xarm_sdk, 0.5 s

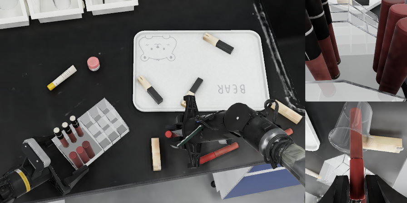R 293 -91 104, 25 57 -78, -97 11 -24, 15. L 312 167 27, 47 -78 -41, -85 -52 1, 93. Camera 0 8 968, 41 -7 -91, -17 -99 0
right.set_servo_cartesian([293.1, -90.6, 104.4, -163.2, 35.6, -86.4])
right.set_gripper_position(129)
left.set_servo_cartesian([312.2, 167.0, 26.7, 178.9, -65.6, -57.4])
left.set_gripper_position(806)

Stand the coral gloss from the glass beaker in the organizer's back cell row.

right.set_servo_cartesian([294.5, -89.7, 112.3, -162.2, 36.1, -85.8])
right.set_gripper_position(56)
left.set_servo_cartesian([312.3, 166.9, 26.9, 178.9, -65.6, -57.4])
left.set_gripper_position(717)
